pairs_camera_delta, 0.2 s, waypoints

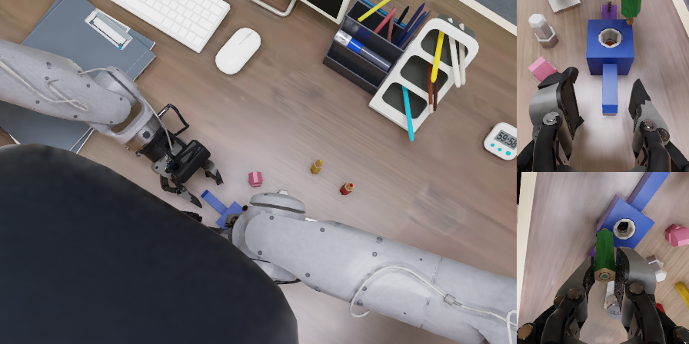R -35 110 837, -23 12 97, 15 -98 15, 19. L -97 37 902, 67 65 36, -66 74 -13, 45. Camera 967, 0 -18 -98

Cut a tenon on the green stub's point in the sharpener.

R: position x=+7 y=+12 z=+4 rotation rx=+0.5 ry=-3.5 rz=+6.0 grip=-19 | L: position x=+5 y=-16 z=-23 rotation rx=-0.4 ry=-0.3 rz=-0.3 grip=+1
